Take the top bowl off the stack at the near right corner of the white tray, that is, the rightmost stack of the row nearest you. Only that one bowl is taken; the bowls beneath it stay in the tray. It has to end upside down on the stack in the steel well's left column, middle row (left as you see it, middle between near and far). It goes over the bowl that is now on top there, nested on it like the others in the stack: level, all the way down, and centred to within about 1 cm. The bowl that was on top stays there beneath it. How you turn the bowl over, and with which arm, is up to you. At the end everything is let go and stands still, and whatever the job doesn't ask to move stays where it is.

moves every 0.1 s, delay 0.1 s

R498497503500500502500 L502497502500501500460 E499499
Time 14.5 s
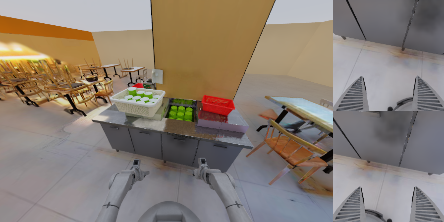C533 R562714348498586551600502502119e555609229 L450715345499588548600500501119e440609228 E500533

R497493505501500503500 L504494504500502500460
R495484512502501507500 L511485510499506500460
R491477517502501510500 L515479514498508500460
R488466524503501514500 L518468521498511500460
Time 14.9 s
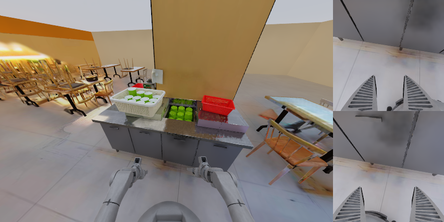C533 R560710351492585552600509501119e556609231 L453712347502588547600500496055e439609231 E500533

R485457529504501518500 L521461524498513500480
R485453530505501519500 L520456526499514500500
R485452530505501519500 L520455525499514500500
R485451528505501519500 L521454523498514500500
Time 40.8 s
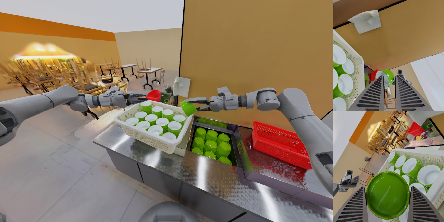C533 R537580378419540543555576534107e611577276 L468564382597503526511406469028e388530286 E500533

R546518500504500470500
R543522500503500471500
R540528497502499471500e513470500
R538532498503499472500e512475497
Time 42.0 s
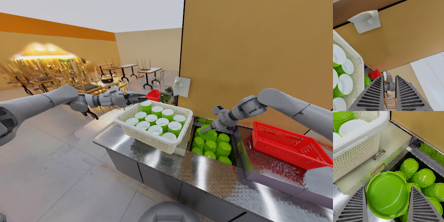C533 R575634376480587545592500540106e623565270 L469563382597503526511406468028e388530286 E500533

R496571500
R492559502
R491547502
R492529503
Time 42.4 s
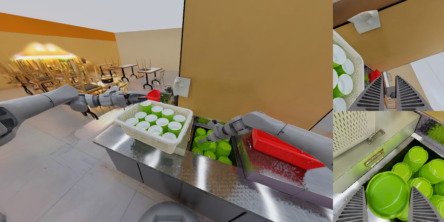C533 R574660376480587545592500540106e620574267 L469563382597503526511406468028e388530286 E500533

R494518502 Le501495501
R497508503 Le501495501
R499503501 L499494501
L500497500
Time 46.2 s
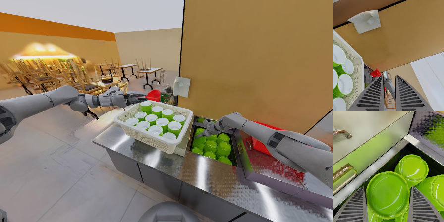C533 R580678406480587545592501540106e597579290 L468563382597503526511406468028e388528286 E500533

R498511500
R498511500
R498511499
R498511499
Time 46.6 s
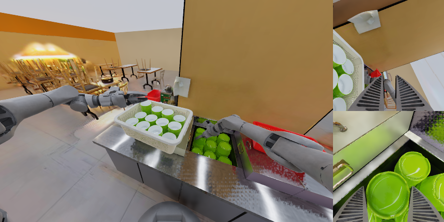C533 R580682406480587545592500540106e595581290 L468563382597503526511406468028e388528286 E500533

R498511499
R498511499
R498510499
R498509500
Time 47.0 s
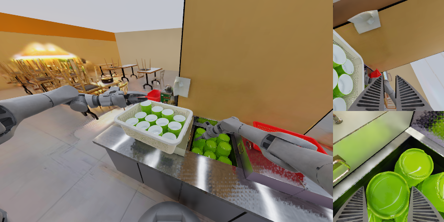C533 R580686406480587545592500540106e593582291 L468563382597503526511406468028e388528286 E500533

R498508500
R499505500
R499503500
hold
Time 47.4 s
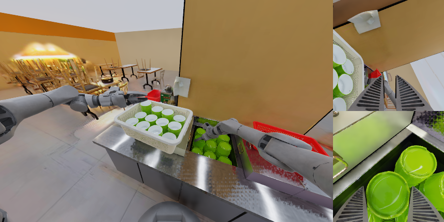C533 R580689406480587545592501540106e591582291 L468563382597503526511406468028e388528286 E500533

hold
hold
hold
hold
hold
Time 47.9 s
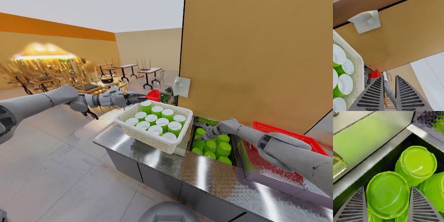C533 R580689406480587545592501540106e591583291 L468563382597503526511406468028e388528286 E500533

hold
hold
R500500500500500499514
R500499500500500499514
R500500500499500500511
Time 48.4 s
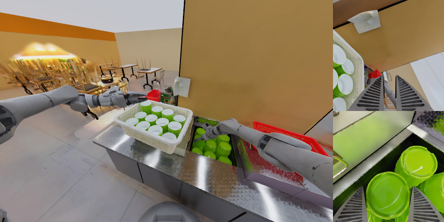C533 R579689406480587545592500540113e591583291 L468563382597503526511406468028e388528286 E500533

R502501498
R501494501
R499490501
R501480501
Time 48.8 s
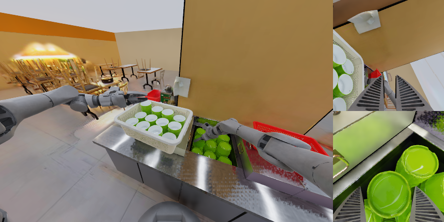C533 R579689405480587544591500541119e592582291 L468563382597503526511406468028e388528286 E500533

R501471500
R504459498
R505450497
R506455497
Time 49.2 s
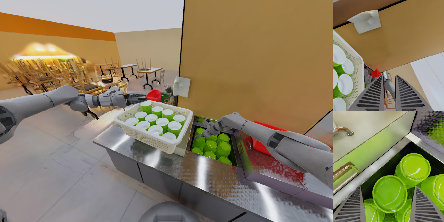C533 R579676404480587544591501540119e599579289 L468563382597503526511406468028e388528286 E500533

R505463497
R504476497
R503483499
R502492500
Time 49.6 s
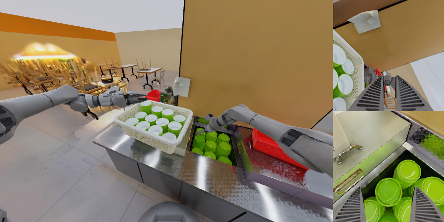C533 R580664403480587544591500540119e605575288 L468563382597503526511406468028e388528286 E500533

R501495501e498503499
R500498501e498503499
R497504497
R498503497
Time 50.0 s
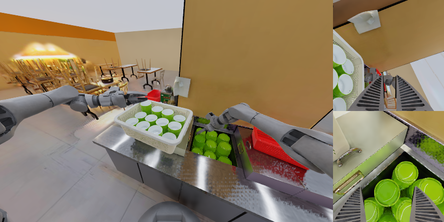C533 R581662404481587545592500540119e605575288 L468563382597503526511406468028e388528286 E500533

hold
hold
hold
hold
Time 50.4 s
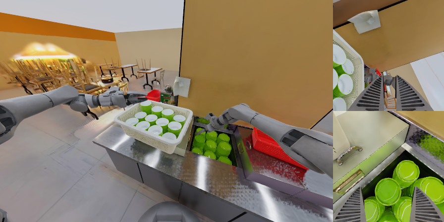C533 R581662403480587544592500540119e605575288 L468563382597503526511406468028e388528286 E500533

hold
hold
hold
hold
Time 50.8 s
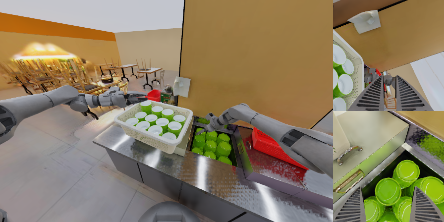C533 R581663403480587544592501540119e605575288 L468563382597503526511406468028e388528286 E500533

hold
hold
hold
hold
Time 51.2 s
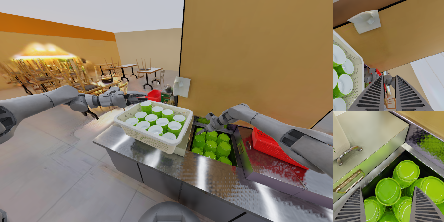C533 R581663403480587544592501540119e605575288 L468563382597503526511406468028e388528286 E500533

hold
hold
hold
hold
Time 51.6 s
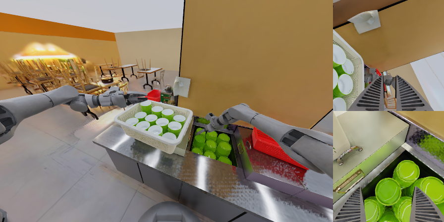C533 R581662403480587544592501540119e605575288 L468563382597503526511406468028e388528286 E500533

done
